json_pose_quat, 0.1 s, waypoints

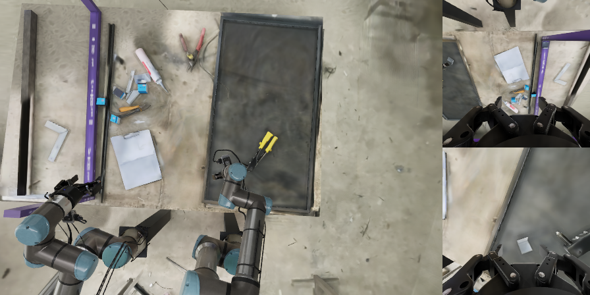R 404 -207 79, -6 16 -98, 34 -92 -17, 88. L 368 337 423, 47 0 -88, 1 100 1, 88. Camera 432 -188 1393, 8 0 -100, 5 -100 0
{"right": {"position": [0.404, -0.207, 0.079], "rotation": [0.086, -0.981, -0.174, 0.016], "gripper": 0.088}, "left": {"position": [0.368, 0.337, 0.423], "rotation": [0.240, 0.007, 0.971, 0.001], "gripper": 0.088}}

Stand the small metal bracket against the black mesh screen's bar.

{"right": {"position": [0.403, -0.208, 0.063], "rotation": [0.085, -0.970, -0.225, 0.021], "gripper": 0.066}}
